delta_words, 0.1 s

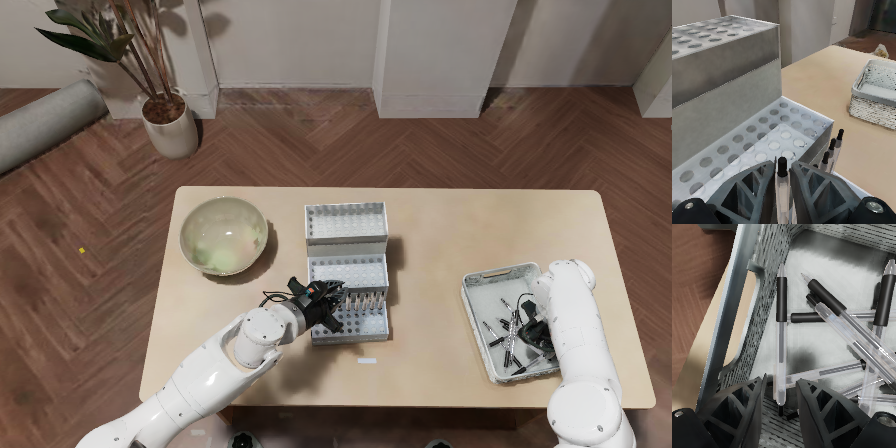R 475 1235 375, 11 97 -20, -48 22 85, 21. L 13 1111 474, 62 49 61, 69 2 -72, 9. Camera 1300, 0 87 50, 100 0 0

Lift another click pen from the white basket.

R right 2 down 23 near 4 tipaway 0 close 1 L right 2 down 8 near 1 tipaway 0 close 9
